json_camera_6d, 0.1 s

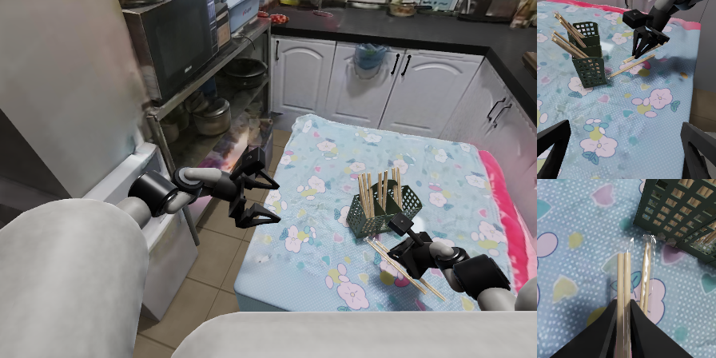R 330 198 703, -32 23 92, 76 -52 39, 10. L 13 50 578, 89 31 33, 1 72 -70, 89. Base. Camera 730, 0 -70 -71
{"right": {"position": [0.330, 0.198, 0.703], "rotation": [-0.572, -0.820, 0.009, 0.756, -0.523, 0.395], "gripper": 0.010}, "left": {"position": [0.013, 0.050, 0.578], "rotation": [0.452, -0.623, -0.639, 0.006, 0.718, -0.696], "gripper": 0.089}, "base": [0.000, 0.000, 0.000]}

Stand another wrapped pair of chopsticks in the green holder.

{"right": {"position": [0.337, 0.176, 0.690], "rotation": [-0.547, -0.836, -0.053, 0.768, -0.526, 0.367], "gripper": 0.004}, "left": {"position": [0.013, 0.050, 0.578], "rotation": [0.452, -0.623, -0.638, 0.007, 0.718, -0.696], "gripper": 0.089}, "base": [0.000, 0.000, -0.001]}
